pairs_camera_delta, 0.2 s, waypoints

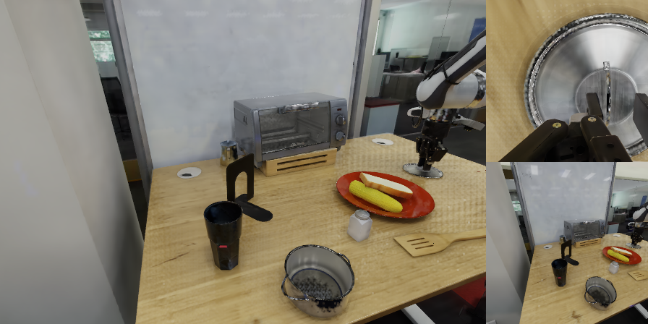R 655 12 860, 3 92 39, -11 40 -91, 30. Camera 414, -3 -91 -42

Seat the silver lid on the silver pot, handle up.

position x=+2 y=+2 z=+7 rotation rx=+1.2 ry=-1.5 rz=-0.6 grip=-30
